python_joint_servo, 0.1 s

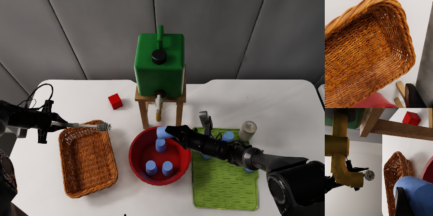R joints 17 107 -42 -59 -56 109, 346 -21 193, 43 87 -25, -1 -28 -96, 35. L joints 29 101 -73 -36 63 -39, 373 366 169, 30 -40 -86, 94 -3 34, 14. Camera -6 -23 896, 54 4 -84, 5 -100 -2
right.servo_j([0.291, 1.870, -0.734, -1.036, -0.985, 1.897])
right.gripper.move(0.035)
left.servo_j([0.510, 1.767, -1.277, -0.627, 1.100, -0.672])
left.gripper.move(0.014)

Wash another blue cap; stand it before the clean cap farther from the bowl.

right.servo_j([0.249, 1.796, -0.669, -1.014, -0.855, 1.810])
right.gripper.move(0.000)
left.servo_j([0.510, 1.767, -1.278, -0.628, 1.100, -0.672])
left.gripper.move(0.000)
